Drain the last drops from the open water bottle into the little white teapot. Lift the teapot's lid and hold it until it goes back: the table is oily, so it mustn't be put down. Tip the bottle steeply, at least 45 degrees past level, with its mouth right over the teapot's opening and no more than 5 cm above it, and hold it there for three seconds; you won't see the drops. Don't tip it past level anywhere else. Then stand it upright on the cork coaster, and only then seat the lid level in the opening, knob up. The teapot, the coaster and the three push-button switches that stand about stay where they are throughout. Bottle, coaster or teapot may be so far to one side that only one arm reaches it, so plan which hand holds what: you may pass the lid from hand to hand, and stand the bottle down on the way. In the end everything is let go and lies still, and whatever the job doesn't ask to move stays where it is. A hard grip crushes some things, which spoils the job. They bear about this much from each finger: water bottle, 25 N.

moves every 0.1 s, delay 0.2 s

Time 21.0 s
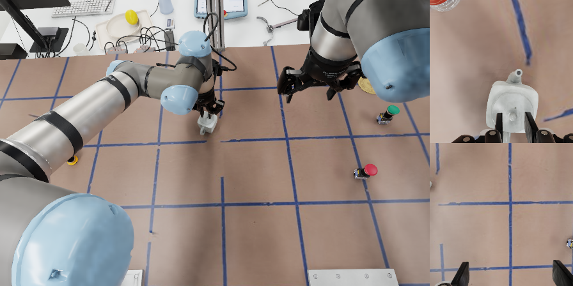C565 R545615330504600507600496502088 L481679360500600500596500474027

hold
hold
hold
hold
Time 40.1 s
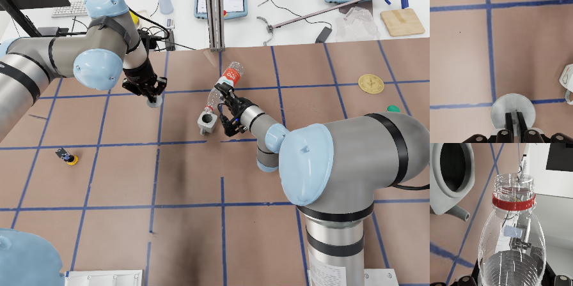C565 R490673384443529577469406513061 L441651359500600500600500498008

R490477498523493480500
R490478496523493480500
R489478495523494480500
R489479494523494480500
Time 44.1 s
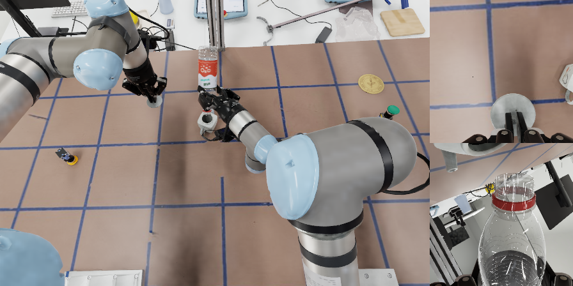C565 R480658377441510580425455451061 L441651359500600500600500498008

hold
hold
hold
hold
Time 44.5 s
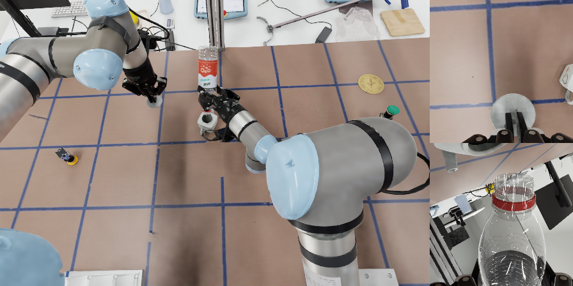C565 R480658377441510580425455451061 L441651359500600500600500498008

hold
hold
hold
hold
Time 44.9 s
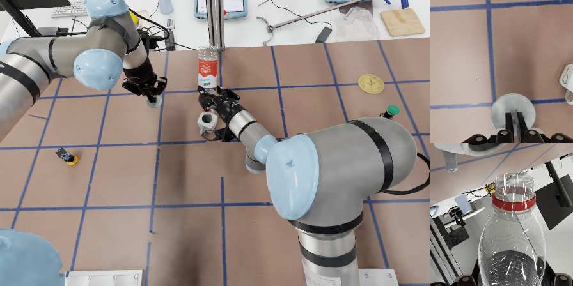C565 R480658377442510580425455451061 L441651359500600500600500498008

hold
hold
hold
hold
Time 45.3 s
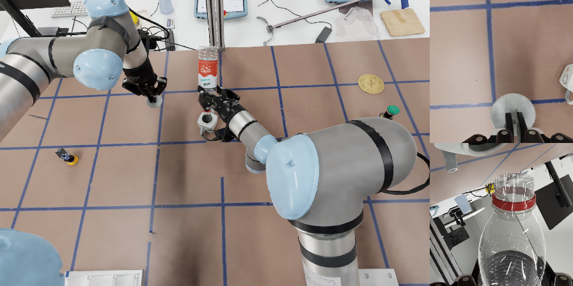C565 R480658377442510580425455451061 L441651359500600500600500498008

hold
hold
R503502504495500505500
R507505507489501510500
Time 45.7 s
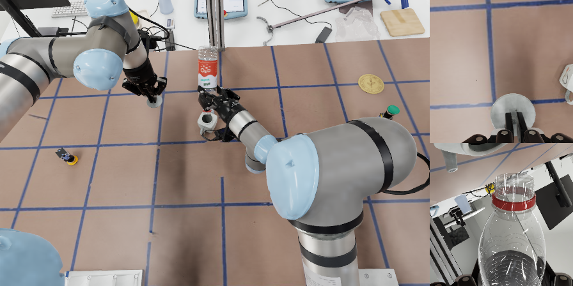C565 R480658377441510580425455451061 L441651359500600500600500498008

R510508510484502515500
R512509512481503518500
R513510512479504519500
R513511512479505520500
R513513511478505520500
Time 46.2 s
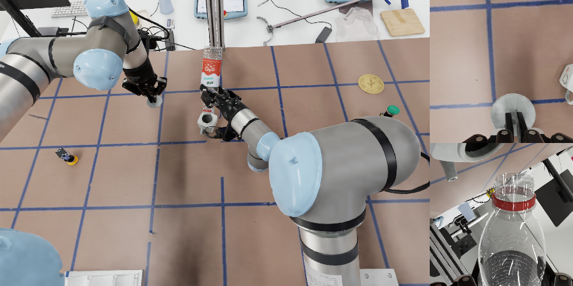C565 R482660379441514580430442458061 L441651359500600500600500498008

R513514510478505520500
R513515509478506521500
R512516508478506521500
R512517506478507521500
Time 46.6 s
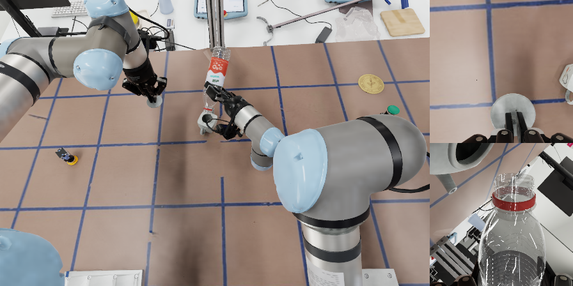C565 R485663382442519579441423475061 L441651359500600500600500498008

R511518505478507520500
R510520503478507520500
R510521502477507520500
R509521500477508520500
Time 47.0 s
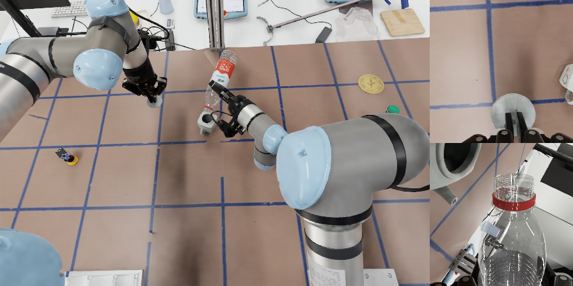C565 R488667384443523579453412491061 L441651359500600500600500498008

R509522499477508520500
R508522498478509520500
R507521497478509520500
R511504498483512520500
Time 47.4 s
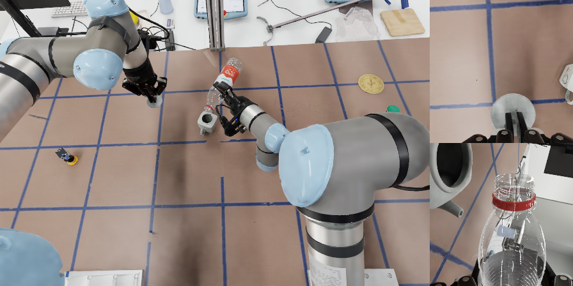C565 R490672384443529577470405514061 L441651359500600500600500498008

R516487500488514521500
R521470502493517521500
R524456504497519522500
R526451504498520522500
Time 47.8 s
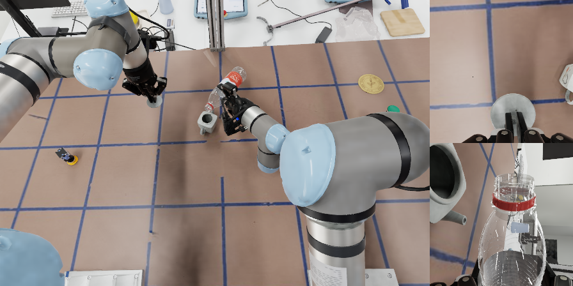C565 R492674384446531578486405528061 L441651359500600500600500498008

R526448504499520522500
R526447504499520522500
R526446504500520522500
R526446504500520522500
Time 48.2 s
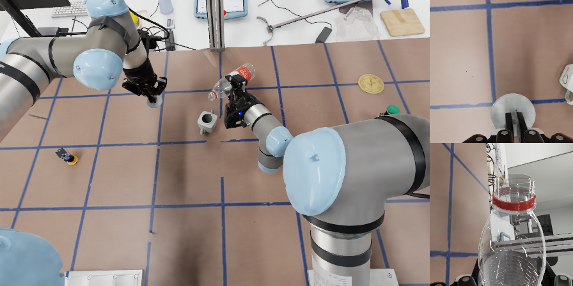C565 R499663385454524586508405531061 L441651359500600500600500498008

R527446504500520522500
R527446504500520522500
R527446504500520522500
R520459503499515516500
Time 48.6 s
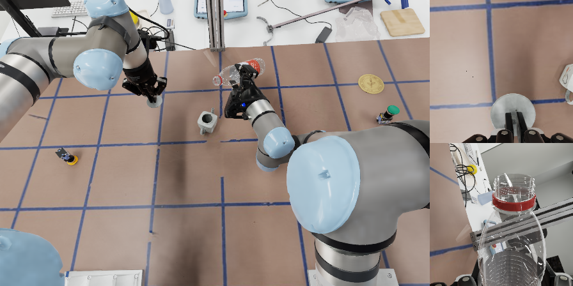C565 R505650386466517592530409528061 L441651359500600500600500498008

R514472502500511511500
R508483501500506506500
R504491501500503503500
R501495500
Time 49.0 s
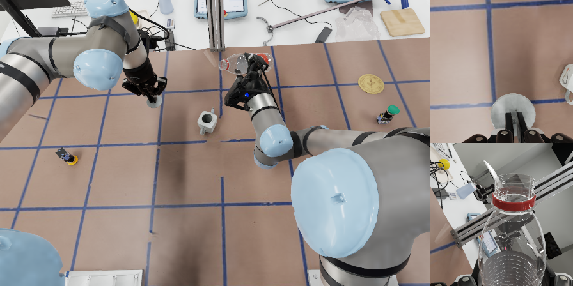C565 R511639387477513596547415523061 L441651359500600500600500498008

R500497500
hold
hold
hold
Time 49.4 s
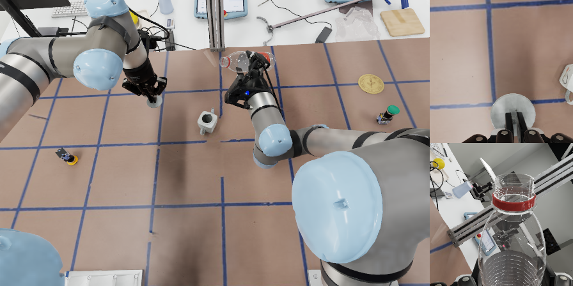C565 R511638387478513597549416522061 L441651359500600500600500498008

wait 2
R504502503500501501500
R517504510498504504500
R536509521496508508500
R561515533494513514500
R586521544492519519500
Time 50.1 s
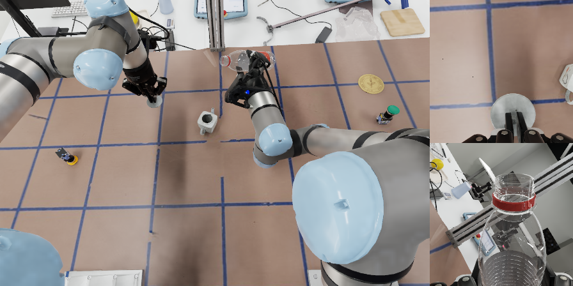C565 R512638388479513597550416522061 L441651359500600500600500498008

R611526552491524525500
R593522542492520521500
R610525543492524524500
R627528542493527528500
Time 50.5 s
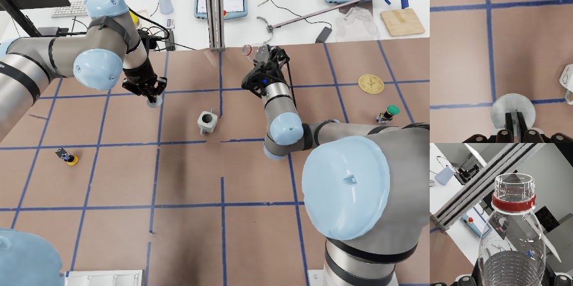C565 R530642397490516598564426518061 L441651359500600500600500498008

R605524533495523522500
R625527532495527526500
R641530528496531529500
R615525521497525524500
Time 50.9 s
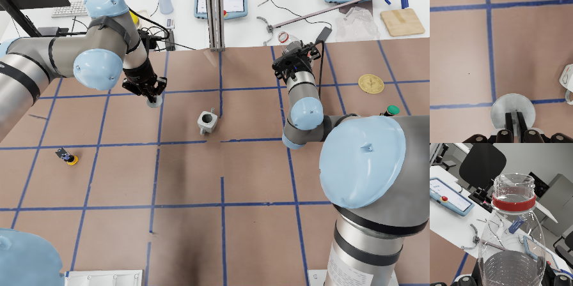C565 R557647407506521597581442508061 L441651359500600500600500498008

R632527516499529527500
R642529510501531528500
R614524506501525522500
R624525501502528524500
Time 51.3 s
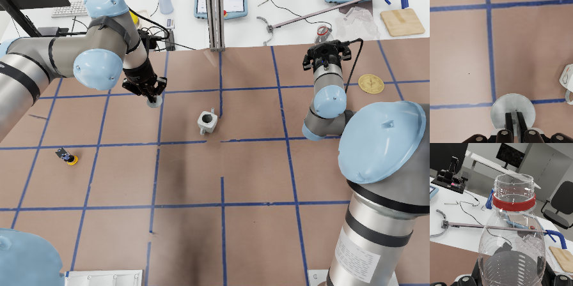C565 R587653413523527593591461489061 L441651359500600500600500498008

R626525495503528524500
R600521494502523519500
R602521490503523519500
R595520488504522517500
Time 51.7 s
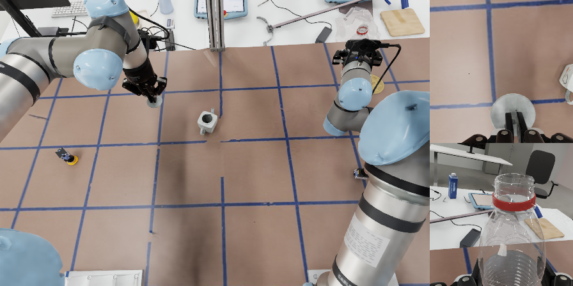C565 R617658414538532587592480467061 L441651359500600500600500498008

R587518486504520515500
R570515488503517512500
R548511491502511508500
R529508494501507505500
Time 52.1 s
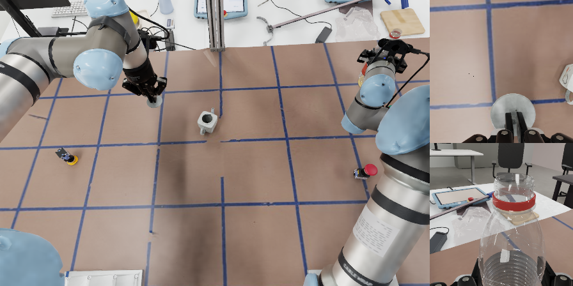C565 R640662412548535580587494450061 L441651359500600500600500498008

R515506496501504503500
R508505498
R504504499
R502504499
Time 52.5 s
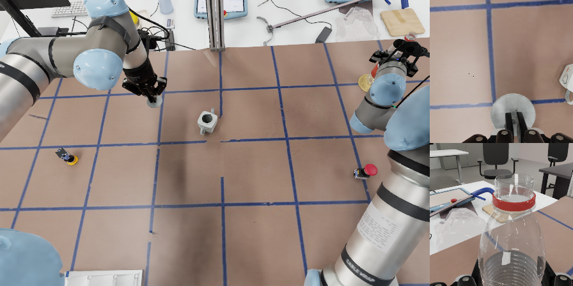C565 R649664410552537577583500444061 L441651359500600500600500498008

R501503499
R501502499
hold
hold
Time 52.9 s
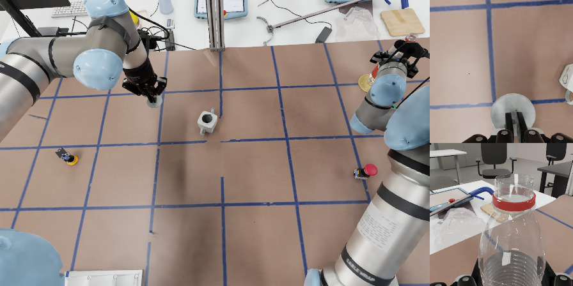C565 R650665410553537576582500443061 L441651359500600500600500498008

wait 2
R499501500
R499502501
R499503501
R499503501
R499503501
R499503501
R500503501
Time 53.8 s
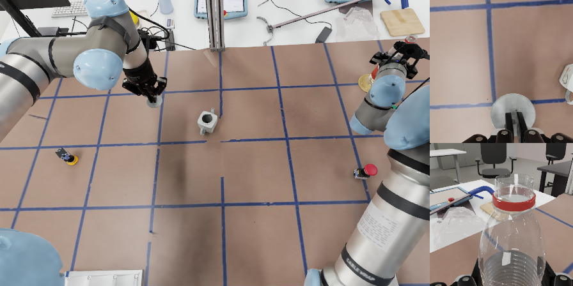C565 R650666410553537576582500443061 L441651359500600500600500498008

R500503501
R500503501
R500503501
R500503501
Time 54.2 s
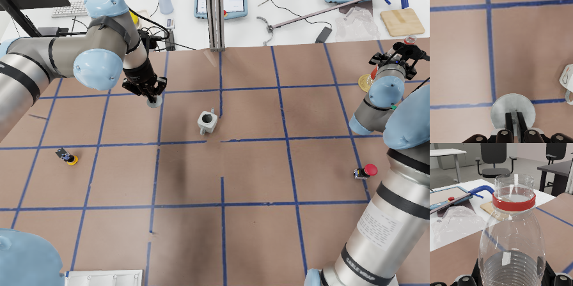C565 R650667410553537576582500443061 L441651359500600500600500498008

R500503501
R500503501
R500503500
R500503500
